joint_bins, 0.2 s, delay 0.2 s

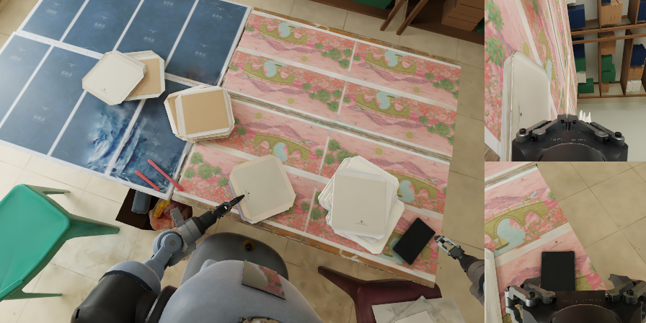R joints -131 19 83 104 108 -40 31, 343 -607 126, 38 -19 -91, -45 -89 0, 102. L joints 107 -72 -29 -113 -82 23 22, 296 91 92, 78 -59 -18, 8 -20 98, 2. Camera 163 57 994, 27 8 -96, 31 -95 1

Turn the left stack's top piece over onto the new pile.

128 128 128 128 128 128 128 255 126 127 128 132 122 131 127 0
